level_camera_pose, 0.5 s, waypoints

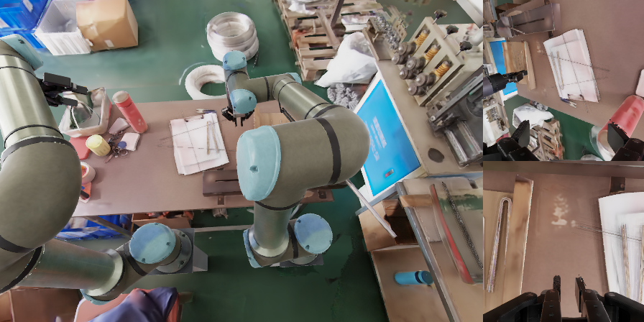R -15 805 609, 2 100 -2, -99 2 -12, 19. L -508 554 518, 64 70 30, -75 66 7, 88. Camera 935, 0 89 46, 100 0 0
R496701402502600498401502488019 L373639379564570530425566507088

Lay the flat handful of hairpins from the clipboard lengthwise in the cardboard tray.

R461710396502600497401502489019
